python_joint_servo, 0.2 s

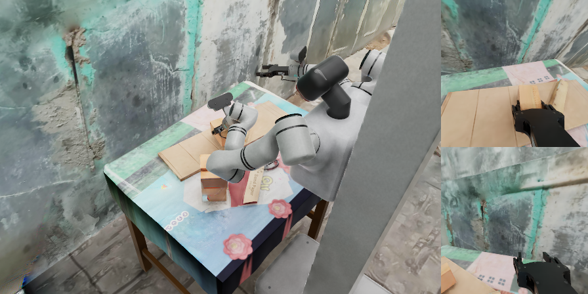R joints 10 115 -56 -86 -110 -51 122, 516 -329 184, 93 25 -27, 25 -97 -2, 64. L joints -42 -112 117 94 160 69 -224, 448 9 83, 57 -32 -75, -34 -93 14, 59. Camera -319 825 1040, 50 -53 -69, -72 -69 0
right.servo_j([0.167, 2.013, -0.974, -1.508, -1.919, -0.895, 2.128])
right.gripper.move(0.064)
left.servo_j([-0.741, -1.956, 2.040, 1.638, 2.792, 1.212, -3.905])
left.gripper.move(0.059)

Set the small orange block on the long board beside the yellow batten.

left.servo_j([-0.731, -1.971, 2.055, 1.617, 2.814, 1.185, -3.908])
left.gripper.move(0.019)
